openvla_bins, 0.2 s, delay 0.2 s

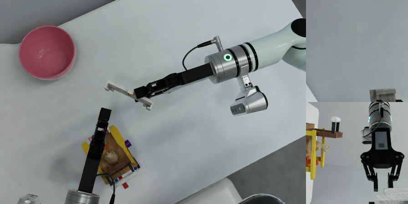R -21 -15 672, -94 32 -12, 9 -11 -99, 43. L -88 25 659, 22 -95 20, 19 -15 -97, 20. Camera 949, 0 -23 -97

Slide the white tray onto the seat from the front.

120 129 137 155 131 123 0 123 139 132 125 109 147 82
